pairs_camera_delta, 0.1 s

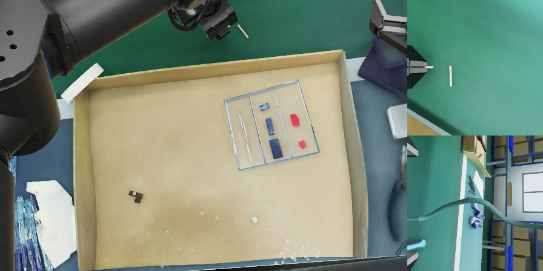R 301 -224 730, -19 -87 45, 95 -28 -13, 107. L 26 -183 871, 18 15 97, 55 80 -23, 2. Camera 854, -18 -15 -97

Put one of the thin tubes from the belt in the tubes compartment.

L: position x=-2 y=-5 z=-5 rotation rx=+0.5 ry=-0.1 rz=-0.1 grip=-2
